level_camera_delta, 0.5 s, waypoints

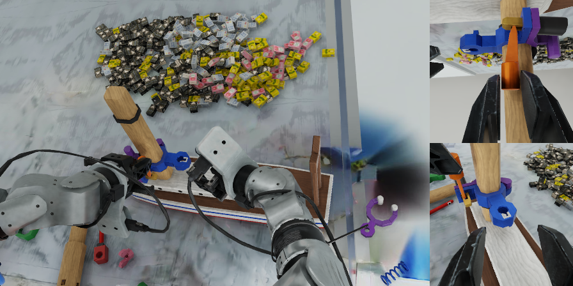R -153 593 379, -74 33 59, 63 0 78, 43. L -242 562 373, 17 68 71, -96 -4 27, 15. Camera 717, -17 81 56, 98 21 0

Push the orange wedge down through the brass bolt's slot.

R500500500500500500501 L497512498499500501485
